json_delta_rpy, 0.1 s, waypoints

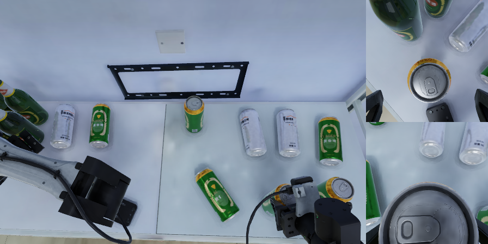R 186 -182 141, 57 39 -72, 57 -82 1, 66. L 12 514 205, 13 38 -92, 94 -33 0, 98. Camera -1 3 787, 42 21 -88, 37 -93 -5

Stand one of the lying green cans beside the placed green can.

{"right": {"position": {"x": 13.6, "y": 8.6, "z": 59.2}, "rotation": {"roll": 4.0, "pitch": -6.0, "yaw": -0.2}, "grip": 0.25}, "left": {"position": {"x": 0.1, "y": -0.3, "z": -0.5}, "rotation": {"roll": 0.1, "pitch": 0.0, "yaw": -0.1}}}
